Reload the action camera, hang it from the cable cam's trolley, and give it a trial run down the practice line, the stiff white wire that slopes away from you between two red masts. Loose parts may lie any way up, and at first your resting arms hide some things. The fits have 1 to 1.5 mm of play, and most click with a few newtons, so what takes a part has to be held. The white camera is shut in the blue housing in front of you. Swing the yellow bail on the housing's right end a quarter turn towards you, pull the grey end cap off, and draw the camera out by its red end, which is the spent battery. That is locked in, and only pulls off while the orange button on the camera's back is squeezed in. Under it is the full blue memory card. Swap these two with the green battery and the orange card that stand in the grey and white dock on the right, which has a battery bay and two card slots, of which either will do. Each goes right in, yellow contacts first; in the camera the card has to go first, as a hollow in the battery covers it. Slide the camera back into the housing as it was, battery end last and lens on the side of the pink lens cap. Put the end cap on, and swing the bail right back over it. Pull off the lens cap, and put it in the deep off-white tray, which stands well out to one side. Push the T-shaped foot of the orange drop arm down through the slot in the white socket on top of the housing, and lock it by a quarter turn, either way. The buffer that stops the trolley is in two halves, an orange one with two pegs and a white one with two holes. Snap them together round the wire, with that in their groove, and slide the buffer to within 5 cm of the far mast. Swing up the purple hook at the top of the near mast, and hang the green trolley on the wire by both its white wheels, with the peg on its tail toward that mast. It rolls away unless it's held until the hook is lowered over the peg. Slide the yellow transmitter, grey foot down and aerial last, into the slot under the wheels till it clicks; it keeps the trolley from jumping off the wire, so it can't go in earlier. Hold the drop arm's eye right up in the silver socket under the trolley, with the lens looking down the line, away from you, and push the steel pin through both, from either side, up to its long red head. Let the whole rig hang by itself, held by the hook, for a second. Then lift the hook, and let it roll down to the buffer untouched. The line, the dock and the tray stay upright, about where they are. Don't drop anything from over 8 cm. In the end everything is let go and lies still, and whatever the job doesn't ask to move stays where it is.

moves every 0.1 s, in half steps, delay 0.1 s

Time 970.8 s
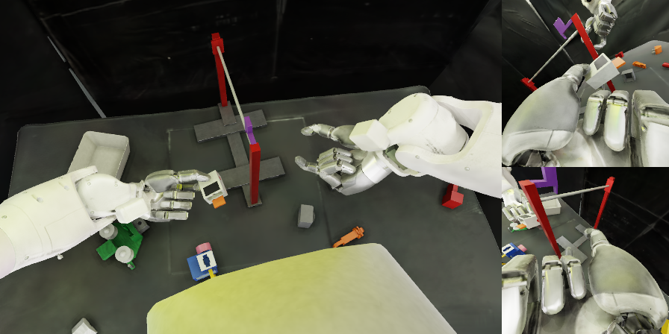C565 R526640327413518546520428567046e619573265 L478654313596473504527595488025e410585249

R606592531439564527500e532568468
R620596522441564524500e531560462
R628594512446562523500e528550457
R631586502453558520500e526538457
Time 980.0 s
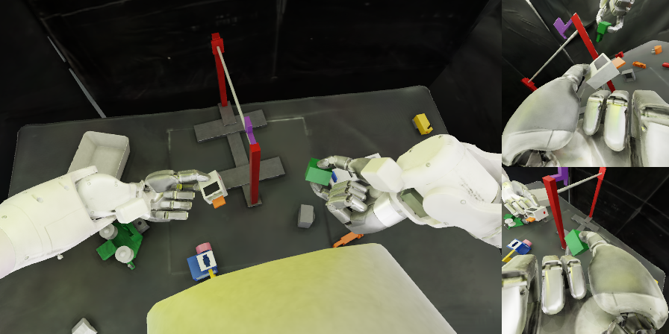C565 R529635310422526557519424561025e630585250 L478654313596473504527595488025e410585249

R475498484510486494490e489480520
R472496486511484496490
R482498490507490497490
R484500490505492497490
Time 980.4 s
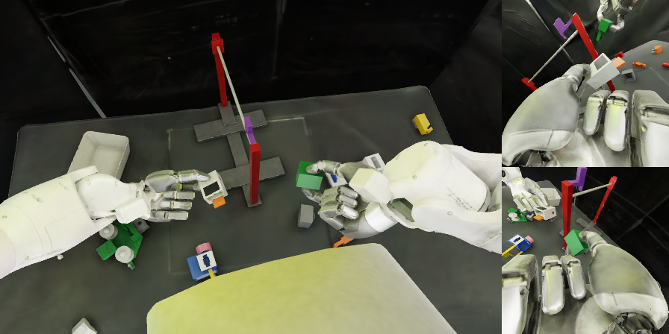C565 R524635307418525551510419557025e629583254 L478654313596473504527595488025e410585249

R478502487509488496490
R475502484509486496490
R475502484509486496490e485476523
R480502489507490495490e486472519
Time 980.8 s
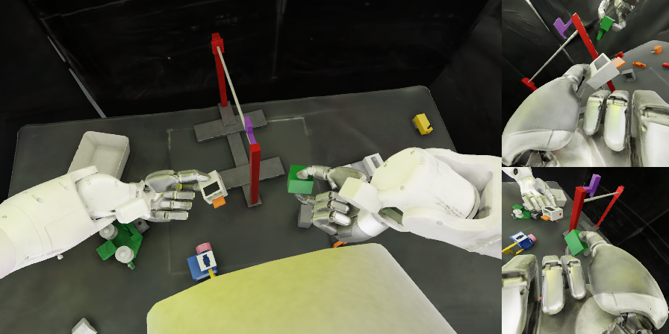C565 R520635304415525545503415553025e627582257 L478654313596473504527595488025e410585249

R481500492509490496490
R478504487509488496490
R474504486509488496490
R474504486509488496490
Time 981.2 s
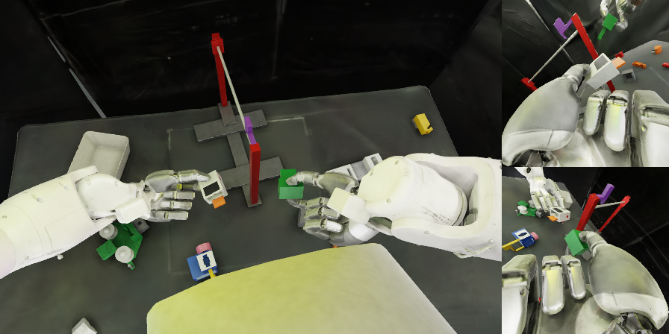C565 R516636302412526540496412547025e624578261 L478654313596473504527595488025e410585249

R478504487507490497490e479472520
R478506487509490498490e477466522
R476504489511488496490
R476506487509488496490
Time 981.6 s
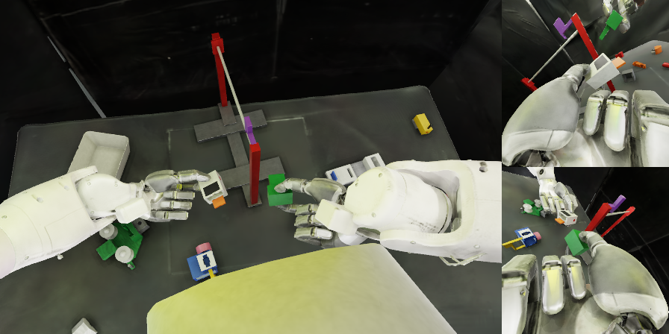C565 R511637299410525535490409541025e619574265 L478654313596473504527595488025e410585249

R476506487509490496490
R476508487509490496490e468474524
R474508486509488496490e464468525
R476508489509488496490
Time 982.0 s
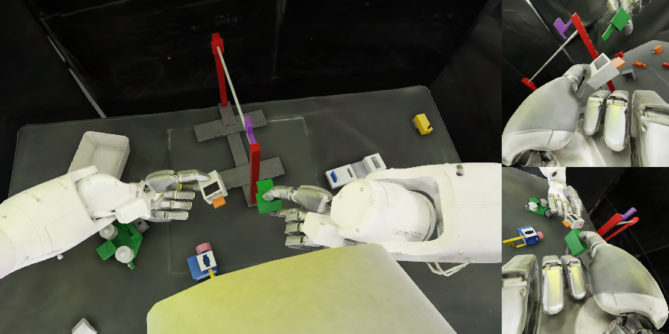C565 R506639296408526529484407534025e614571270 L478654313596473504527595488025e410585249

R476510489509490496490
R476510489509490496490
R476510487509490496490e463478520
R482508490507492497490e468476515
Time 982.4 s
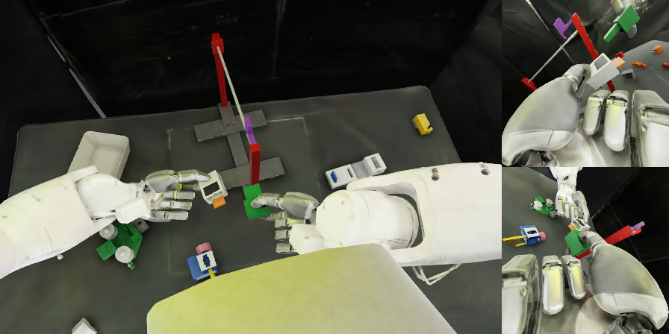C565 R501641294407527524479406526025e608568274 L478654313596473504527595488025e410585249

R481508492507492497490
R479510491507492497490
R479510491507492497490
R481510492507494497490e466486513
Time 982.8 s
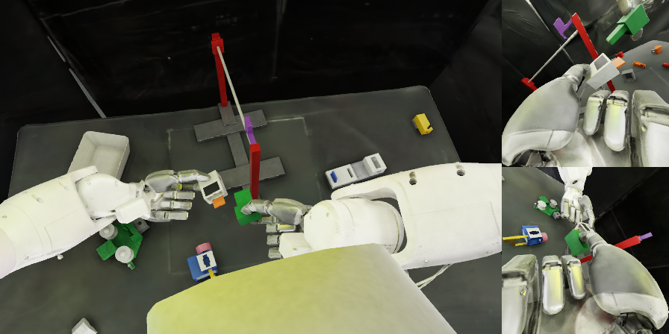C565 R497643292406528520475405520025e602566277 L478654313596473504527595488025e410585249

R481508492505494497490e466484513
R483506492504494499490
R487508493504494499490
R487508495504494499490
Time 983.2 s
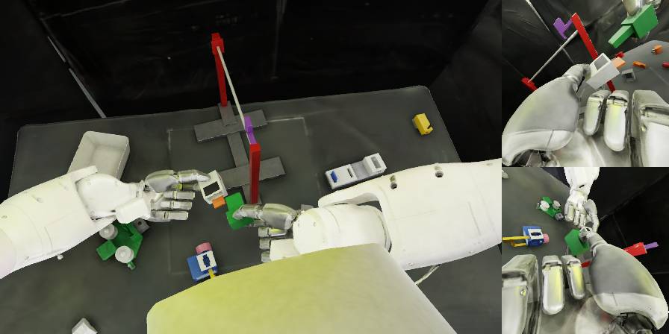C565 R494645291406529517473405515025e596564280 L478654313596473504527595488025e410585249

R490504498
R492502498502498498490e481488504
R492504500e478486505
R490506500502498498490
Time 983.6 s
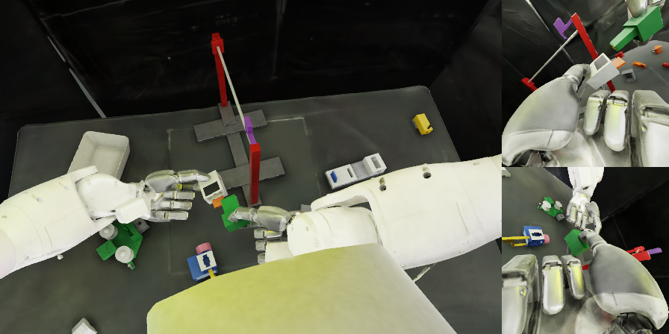C565 R492646290406530515472405512025e593563281 L478654313596473504527595488025e410585249

R492506500
R492504498502498500490
R494504499
R494504501502498500490
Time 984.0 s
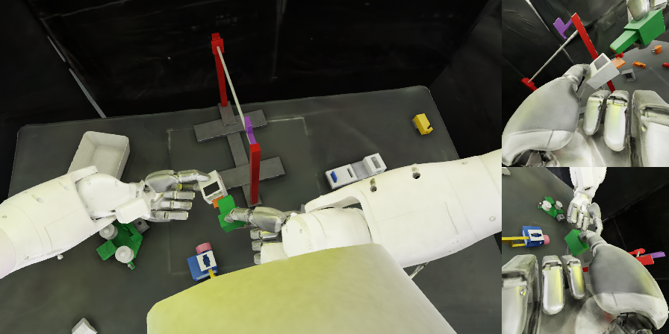C565 R490647290406530515471405510025e590563282 L478654313596473504527595488025e410585249

R494502501
R494502499502498498490e485492503
R494504499e483490502
R494504501502498500490
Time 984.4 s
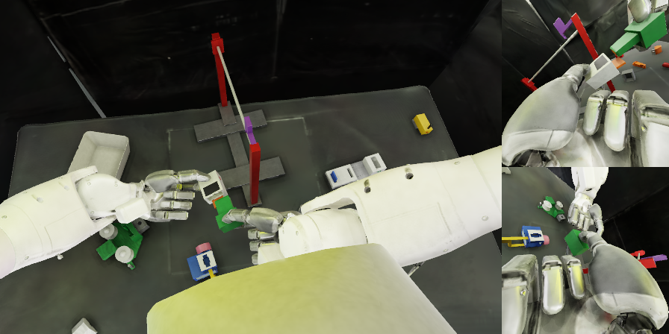C565 R489648290406531514470405509025e588563283 L478654313596473504527595488025e410585249

R494504501
R494502501502498498490
R494502499
R494504499
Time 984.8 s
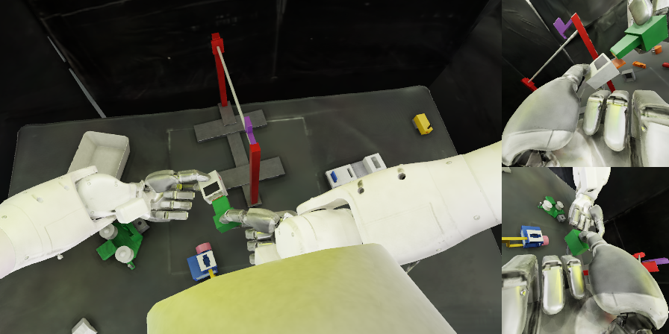C565 R488649290406531513470405507025e586562283 L478654313596473504527595488025e410585249

R494504499500498500490
hold
hold
hold
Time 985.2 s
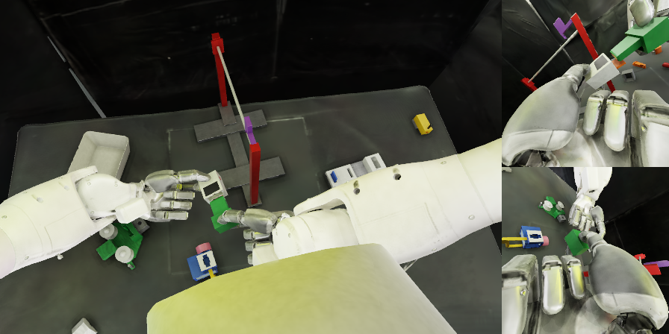C565 R487649290406531513470405506025e585563284 L478654313596473504527595488025e410585249

hold
R499500504
R499502506
R497502505
R497502503
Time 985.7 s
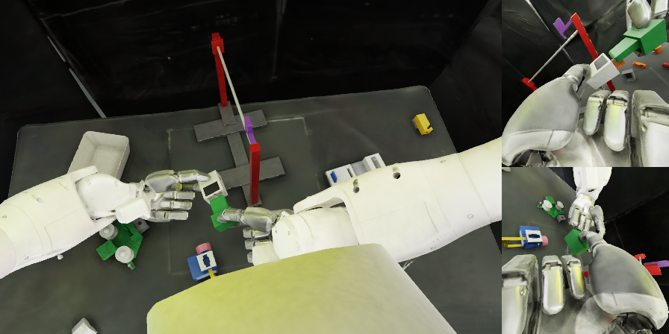C565 R487649291406531513470405506025e585563284 L478654313596473504527595488025e410585249

R497500505
R497502505
R497502505
R497500503
